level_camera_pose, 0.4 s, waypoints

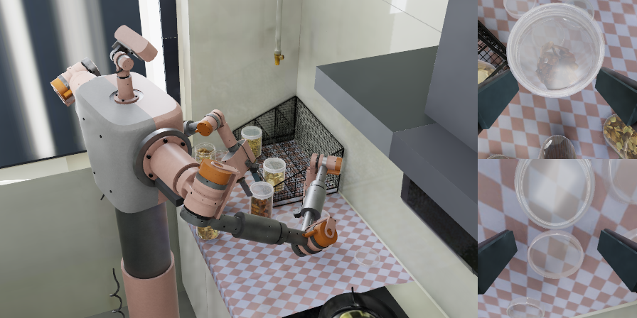R 241 1298 1463, 1 100 1, 8 -1 100, 78. L 52 1210 1594, 44 88 -19, -41 0 -91, 76. Camera 1354, 0 56 83, 100 0 0
R560825616501600501508499600078 L513803648544588481459500409076

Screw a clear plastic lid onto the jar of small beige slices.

R558834616501600500508500600078 L514775654546587483465500406069
